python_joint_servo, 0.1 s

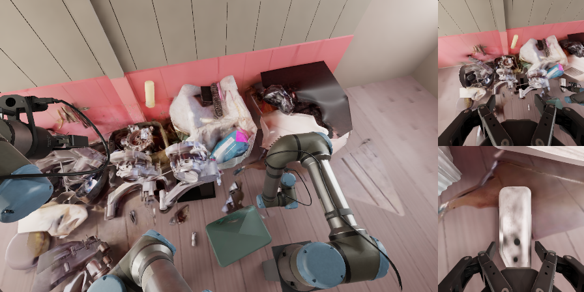R joints -91 -181 -104 33 87 12, 498 -466 36, 33 -8 -94, -24 -97 0, 88. L joints -46 -53 -111 -85 72 41, 375 360 897, 49 0 -87, -1 -100 0, 87. Camera 15 -6 1387, 52 -7 -85, -14 -99 0
right.servo_j([-1.592, -3.161, -1.815, 0.584, 1.517, 0.210])
right.gripper.move(0.088)
left.servo_j([-0.803, -0.929, -1.930, -1.479, 1.250, 0.710])
left.gripper.move(0.087)

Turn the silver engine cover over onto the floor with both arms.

right.servo_j([-1.592, -3.175, -1.802, 0.586, 1.517, 0.211])
